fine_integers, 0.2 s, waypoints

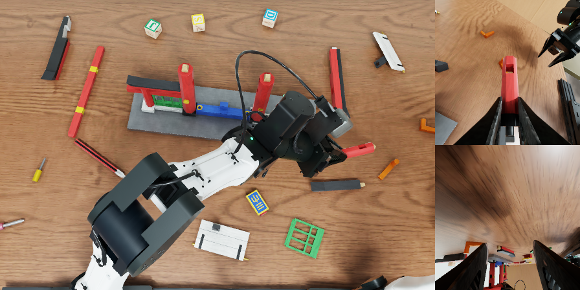R 160 -451 54, 16 47 -87, -94 33 0, 53. L 288 -213 118, 1 -89 -46, -87 -23 43, 20. Camera 31 37 885, 33 -1 -94, 1 -100 1
15972,-45145,5437,-15568,21859,4167,5295,28759,-21338,11767,18315,-10651,6592,1968

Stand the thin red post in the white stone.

15978,-45146,5436,-15572,21851,4146,5391,27820,-16815,14231,18353,-9424,6430,682
